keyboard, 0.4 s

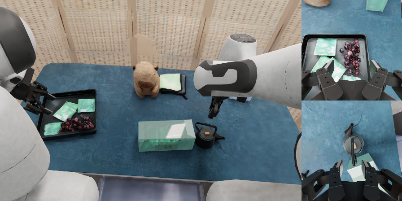R 264 626 502, 0 100 1, -32 1 -95, 38. L -396 663 545, 58 81 9, 17 -1 -99, 69. Camera 832, 2 75 66, 100 -3 0

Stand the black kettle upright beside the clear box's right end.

L> x1
